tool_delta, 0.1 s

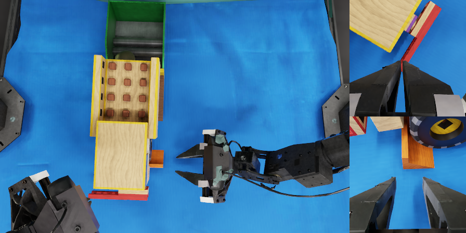R 30 632 25, -83 56 4, 5 0 100, 24. L -146 490 -47, 33 90 28, 48 9 -87, 0. Camera 681, 2 98 21, 100 -2 0

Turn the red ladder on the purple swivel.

R500500500500500500501 L467504543492499496500
